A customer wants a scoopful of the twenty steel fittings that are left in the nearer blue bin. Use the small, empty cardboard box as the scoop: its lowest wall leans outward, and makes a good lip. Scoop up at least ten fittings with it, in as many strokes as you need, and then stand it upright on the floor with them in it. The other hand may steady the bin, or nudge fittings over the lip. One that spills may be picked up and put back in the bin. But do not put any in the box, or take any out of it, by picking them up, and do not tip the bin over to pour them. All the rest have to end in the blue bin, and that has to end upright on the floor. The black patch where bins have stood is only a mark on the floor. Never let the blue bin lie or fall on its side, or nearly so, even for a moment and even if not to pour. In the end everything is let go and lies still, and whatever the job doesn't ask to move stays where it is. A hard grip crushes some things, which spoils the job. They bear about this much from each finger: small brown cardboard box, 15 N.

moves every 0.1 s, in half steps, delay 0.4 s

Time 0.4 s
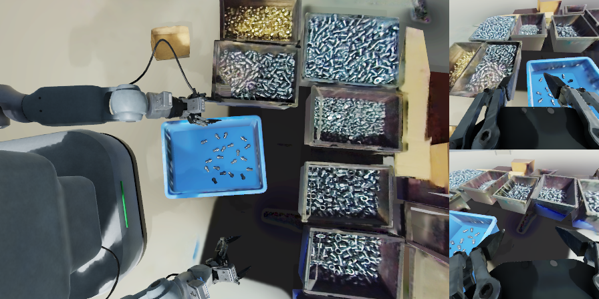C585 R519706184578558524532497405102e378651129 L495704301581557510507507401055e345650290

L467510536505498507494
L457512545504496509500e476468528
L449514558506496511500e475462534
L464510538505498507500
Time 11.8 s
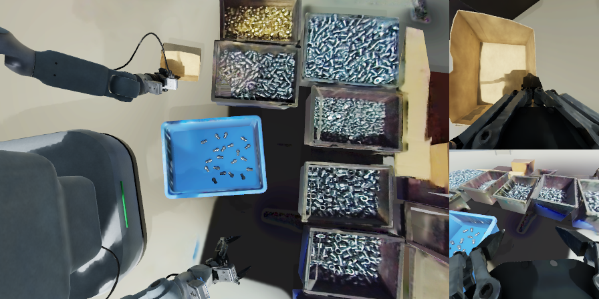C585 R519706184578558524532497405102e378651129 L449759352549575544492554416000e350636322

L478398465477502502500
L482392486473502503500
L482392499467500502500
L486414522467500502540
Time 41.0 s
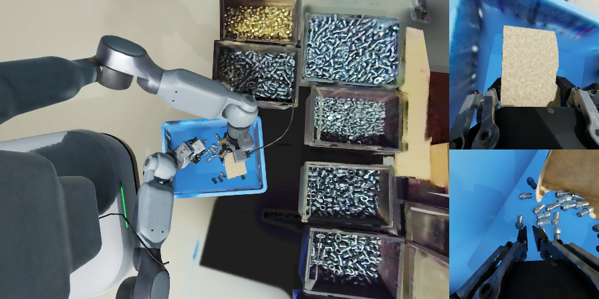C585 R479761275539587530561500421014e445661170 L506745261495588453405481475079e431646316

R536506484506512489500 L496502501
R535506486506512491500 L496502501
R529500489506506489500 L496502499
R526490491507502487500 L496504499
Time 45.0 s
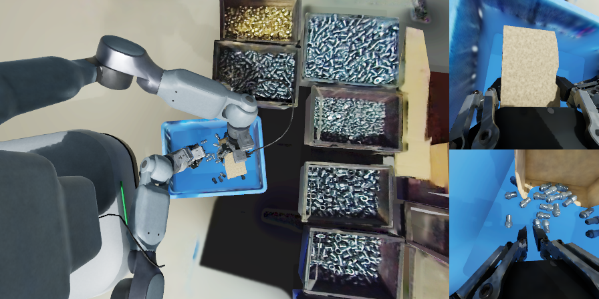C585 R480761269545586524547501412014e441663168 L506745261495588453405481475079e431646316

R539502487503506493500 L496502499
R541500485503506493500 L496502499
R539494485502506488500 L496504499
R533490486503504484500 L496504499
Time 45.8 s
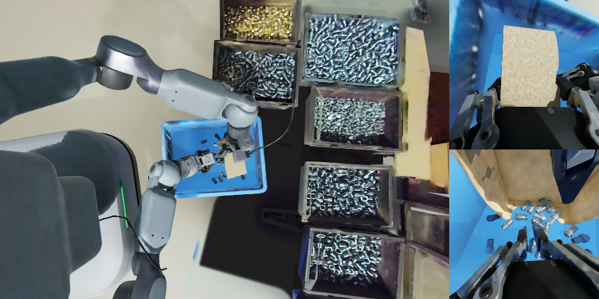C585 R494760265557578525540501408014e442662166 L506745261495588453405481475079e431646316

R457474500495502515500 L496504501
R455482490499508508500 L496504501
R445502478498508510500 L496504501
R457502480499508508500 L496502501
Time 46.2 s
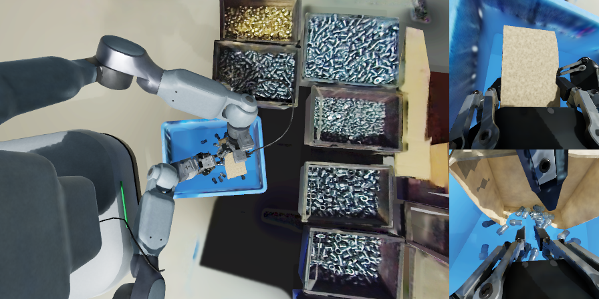C585 R495758263561576524538499408021e441662164 L506745261495588453405481475079e431646316

R474498487499506504500 L496502501
R471478491499504504491
R470458488497504504491
R480466500500502502493 L496502499
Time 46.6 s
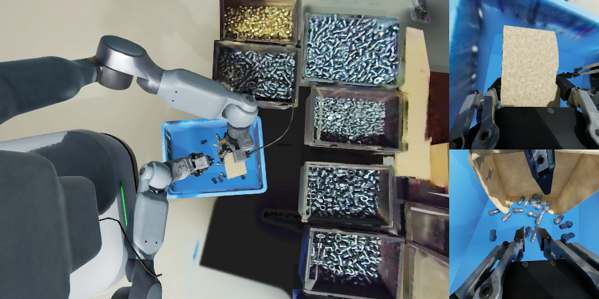C585 R487755261556580520534500406023e439663162 L506745261495588453405481475079e431646316

R491486506 L496502499
L496502499
L496502499
L496504499
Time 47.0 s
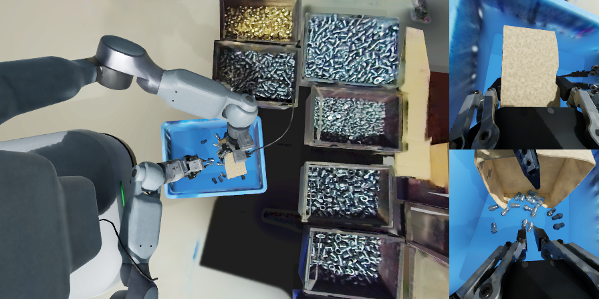C585 R481751258555582517531499405015e436664159 L506745261495588453405481475079e431646316

L496504499
L496502501
L496502501
R491512504499498508495 L496502499
R482526507495496515495 L496502499
R484530511495494517500 L496502499
R488528510495494517500 L496504499
R497534504496496509500 L496504499
R508540501 L496504501
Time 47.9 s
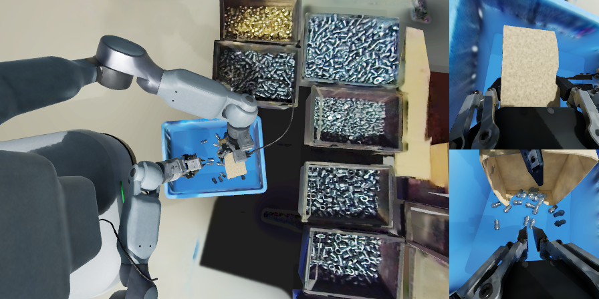C585 R479752259551584517532500405012e436664160 L506745261495588453405481475079e431646316

R517530497 L496502501
R523514498 L498502502
R532502504501500494500 L496502499
R538502505504500489500 L496502501
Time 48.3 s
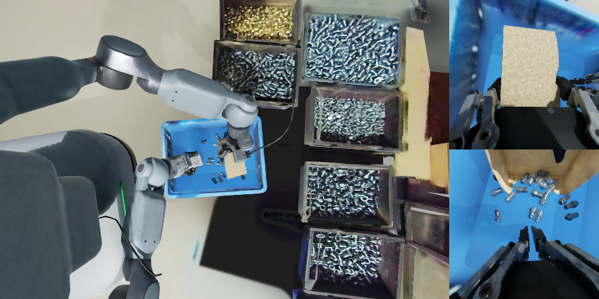C585 R476758261542589517535501406009e437664163 L506745261495588453405481475079e431646316

R540502503505500487500 L496502501
R538504501502498488500
R540502501502498488500
R540502503505500487500 L496502499
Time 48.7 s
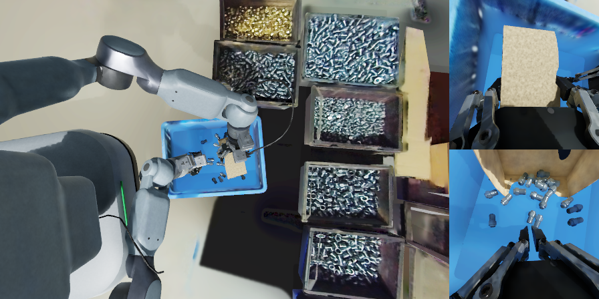C585 R481761261544588517535500406009e438663164 L506745261495588453405481475079e431646316

R538502503505500487500 L496502499
R536502501502498488500 L496504499
R532496502503498486500 L496504499
R526488501505500485500 L496502501
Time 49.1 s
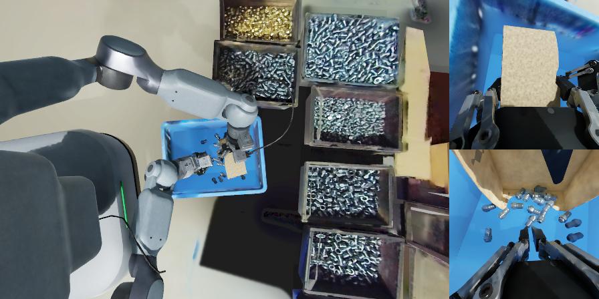C585 R489761262551583520535500406009e440663165 L506745261495588453405481475079e431646316

R531484500506500481505 L496504501
R529486499506500481506 L496504499
R505484493498500498509 L496504501
R488476488493502515507 L496504501
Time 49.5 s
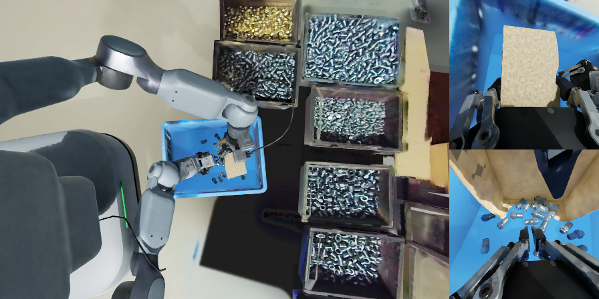C585 R494760263558578523536500407009e441663166 L506745261495588453405481475079e431646316

R465476489495504515505 L496504501
R452482493498506510500 L496504501
R441500489498506510500 L496504501
R456502488499506508500 L496504501
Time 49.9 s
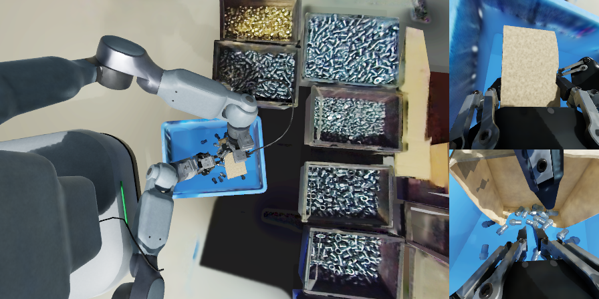C585 R496758262562575523536499407016e440663164 L506745261495588453405481475079e431646316

R469500490499504506500 L496502501
R471478493499502504494 L496502501
R469458490499504504494
R480466500502502502495
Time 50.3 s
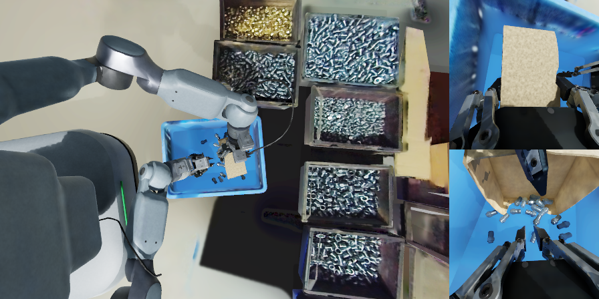C585 R487755260557580519532499405019e438663162 L506745261495588453405481475079e431646316

R493486507
hold
L496502499
L496502499
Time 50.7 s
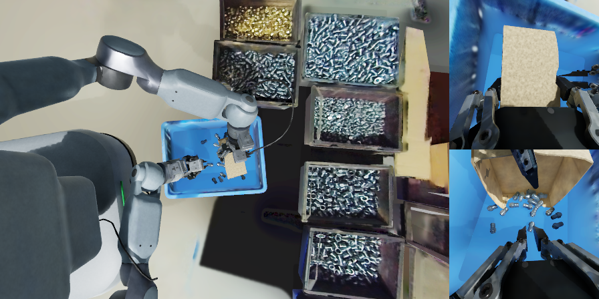C585 R481751258555582516530499404015e436664159 L506745261495588453405481475079e431646316

L496502499
L496502499
L496502499
R517512483499508506500 L496502501
R533524467497516514500 L496504501
R548528460497518516500 L496504499
R550526463497518514500 L496504499
R533534478497512506500 L496502501
R517542495 L496502501
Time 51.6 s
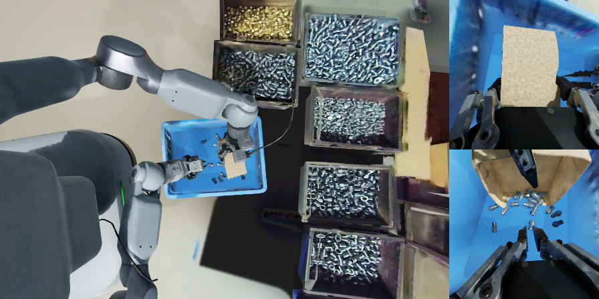C585 R482752256552584515526500404014e436664159 L506745261495588453405481475079e431646316

R508530514501496496500 L496502501
R513512517499492494500
R518502524502490488500 L496502499
R521500530503488484500 L496502499
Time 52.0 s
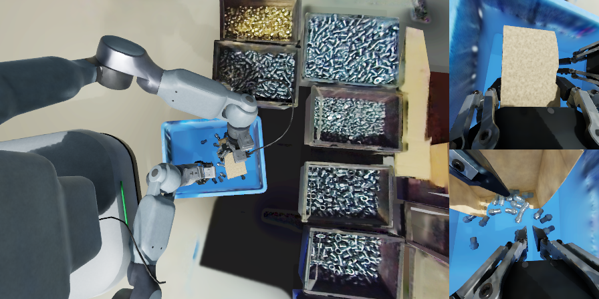C585 R490758250547588508517500401014e438663160 L506745261495588453405481475079e431646316

R518504526503486484500e517494509 L496502499
R519502528503486484500e519494510 L496502499
R520494522503488482500 L496502499
R515488519503490484500 L496502501
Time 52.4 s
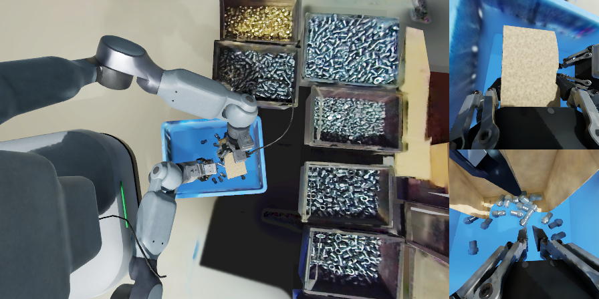C585 R492761254552585512522500403014e439663163 L506745261495588453405481475079e431646316

R516484523505490483500 L496502501
R521482528508488481500 L496502499
R507478503500498498508 L496502499
R494470479493512515508 L496504499
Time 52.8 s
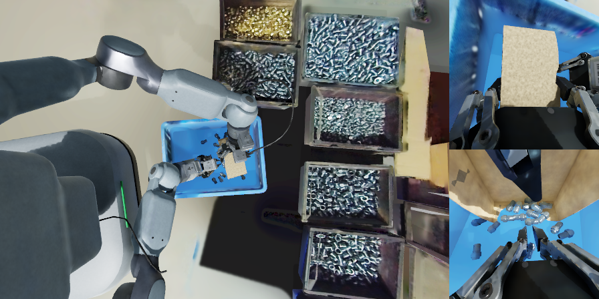C585 R496761259560578519531500405014e441662165 L506745261495588453405481475079e431646316

R468472486497510516506 L496504499
R447482500500504510500 L496504501
R440498497499500508500 L496504501
R451500499499500506500 L496504501
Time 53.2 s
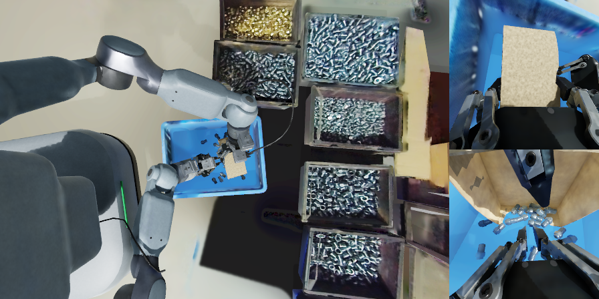C585 R496758260562576521534498406017e441662164 L506745261495588453405481475079e431646316

R465500500 L496502501
R466478498501502506492 L496502501
R464456495501502506492
R479464502502502502495
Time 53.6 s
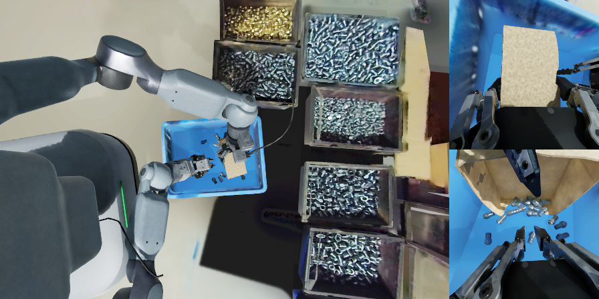C585 R488755258557580518530499405021e439663161 L506745261495588453405481475079e431646316

R493484507
hold
hold
hold
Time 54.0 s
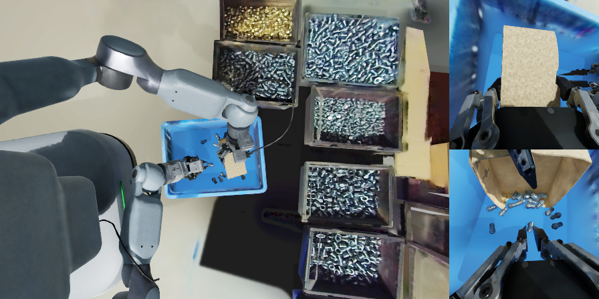C585 R482751257555582516529499404014e438663159 L506745261495588453405481475079e431646316

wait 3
R503472496500484502500 L506496501498488512500
R508442489499470504500 L516488503494478521500
R516450493500478500500 L515488505495484515500
R512446500500478500500 L519484508493482513500
R503440494499468504500 L524476504490474519500
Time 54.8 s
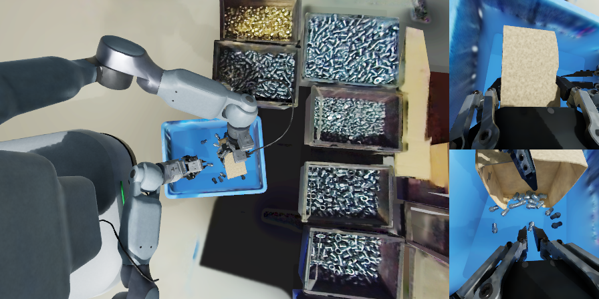C585 R481749257554582517531500405014e438663158 L506745261494588453406479474079e432646315

R514452490500478500500 L522478504492480513500
R512448492500478500500 L519474508490478508500e501488518
R505440487499470504500 L513466507488468510500e487490528
R523438462500472502500 L512466521492466511500
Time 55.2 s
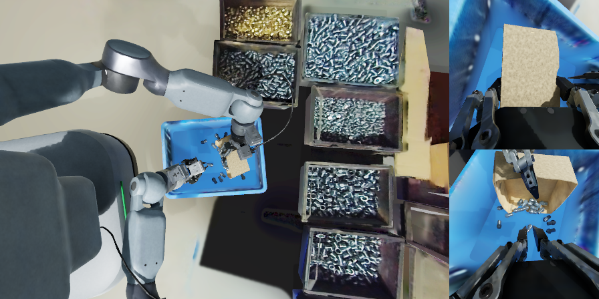C585 R482740255548584526548499412014e445658148 L506744262489585449414466462079e435645313

R521448453500476502500 L512464514488466510500
R513470464498486500500 L510472502491480504500
R511480461498492500500 L509474504493482505500
R508488445499492504500e530442449 L509470506491476506500
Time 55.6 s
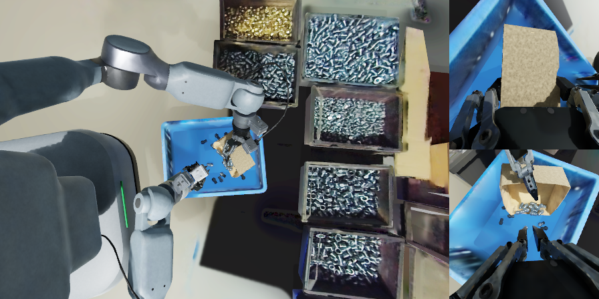C585 R484729251541585533563500423014e453651138 L508740264492581442426456448079e435644315

R517490432497492504500e533432443 L508470510489476504500e473496523
R518488434496492499500 L506472513491478504500e471496527
R513492433498492502500 L502472513491478504500
R512496427495492503500 L500470508489478504500
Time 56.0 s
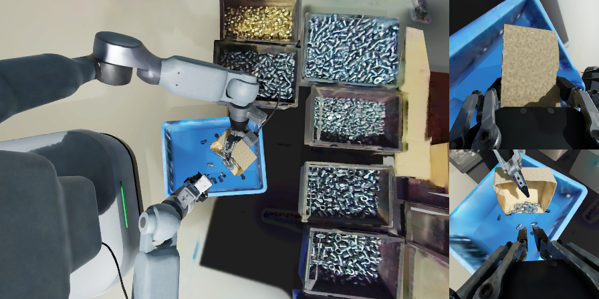C585 R487723243536586537571501429014e457642127 L508736265498577437439449439079e430645318

R516494428496494501500e505436450 L492476519493480505500
R513492429498494502500e505434452 L495472515491480504500
R514494427498494502500 L493470513489478504500
R510496457 L490466519485474503500
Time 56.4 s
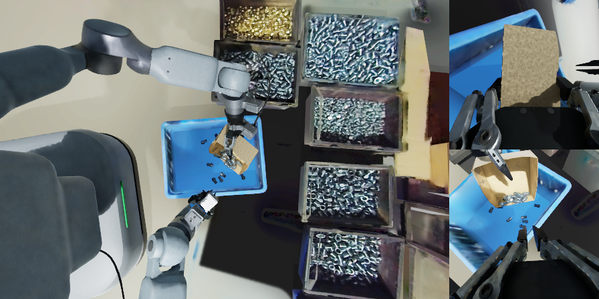C585 R490722229532587537574501433014e460630115 L508732267507573432454442433079e424642325

R503500486 L481464523483470503500
Re515488505 L481460527481466503500
Re519484506 L481454527482464501500e426468539
L480454529482464501500e431458540
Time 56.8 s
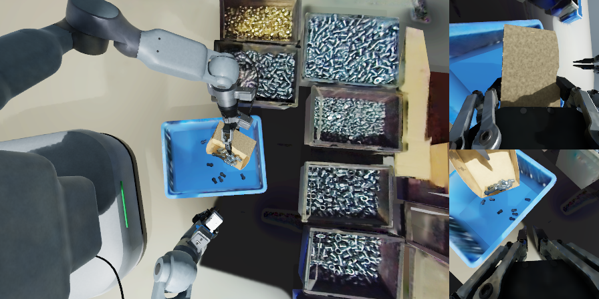C585 R493720215530588536577500436014e459619106 L506728271516568429468435431079e417635335

L472460529483468503500
L474462528480468500500
L480458531478468498500
Re519484506 L480462541480468498500e451454523
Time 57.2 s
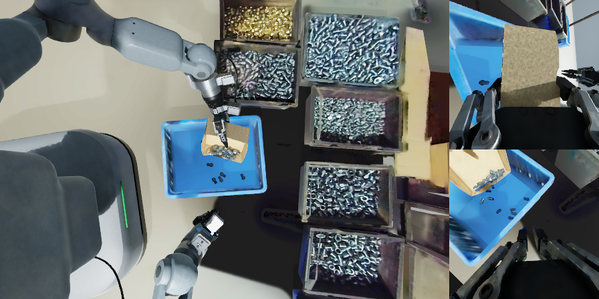C585 R493720214530588537577500436014e461616105 L502722278533560427488426433079e402632341

Re521482508 L481464545480468496500e457454522
L479470547479468494500
L479474547477468492500
L484474554478470490500
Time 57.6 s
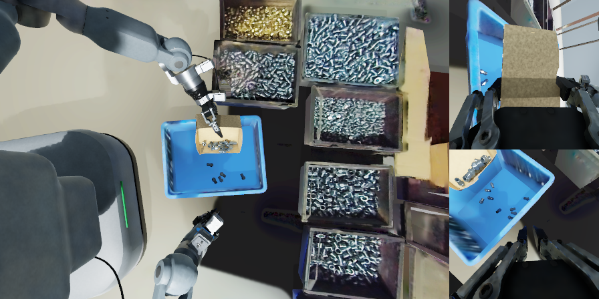C585 R493720214530588537577500436014e461616105 L496716285550551430504418443079e389625346

L485474560478470490500
L486476566478468488500
Re517486507 L486478565478468488500
Re517486507 L484478564480468488500
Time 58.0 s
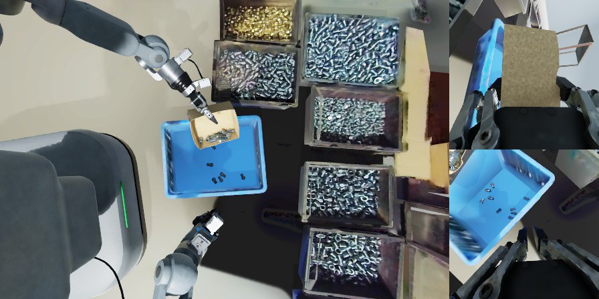C585 R493720214530588536577500436014e463614106 L491711294567539437513410458079e380618349

L482478562478468488500
L472480560479470484500
L463484558481470482500
L450490552483472483500
